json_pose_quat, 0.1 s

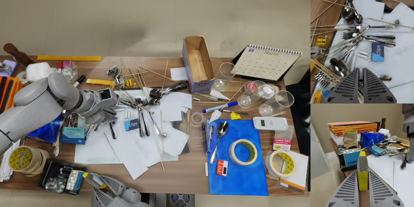R 381 125 48, 44 77 -47, 86 -50 0, 30. L 633 106 28, 9 -26 -96, -95 -32 0, 13. Camera 404 -78 812, 34 2 -94, 3 -100 -1
{"right": {"position": [0.381, 0.125, 0.048], "rotation": [0.259, -0.743, -0.426, -0.447], "gripper": 0.030}, "left": {"position": [0.633, 0.106, 0.028], "rotation": [0.082, 0.804, -0.578, 0.113], "gripper": 0.013}}

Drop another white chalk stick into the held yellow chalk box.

{"right": {"rotation": [0.259, -0.742, -0.427, -0.447], "gripper": 0.028}, "left": {"position": [0.633, 0.105, 0.025], "rotation": [0.081, 0.803, -0.579, 0.114], "gripper": 0.014}}
